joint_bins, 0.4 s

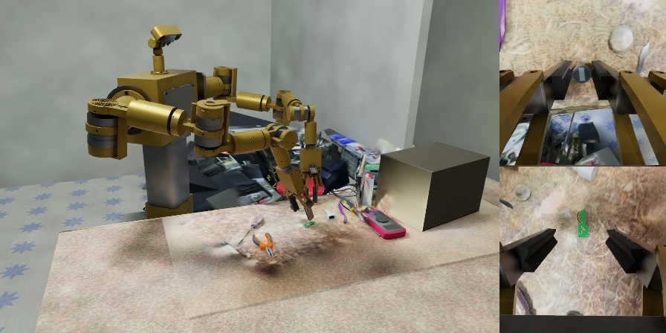R joints -8 80 6 -48 81 64 -2, 560 -50 62, 24 34 -91, 81 -58 0, 69. L joints 4 78 6 -57 -89 75 -3, 544 169 22, 8 -12 -99, -85 -53 0, 27. Camera 836 -1417 755, -32 88 -34, 94 34 0

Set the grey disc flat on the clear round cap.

128 128 128 128 128 128 128 196 127 128 128 129 127 129 129 56
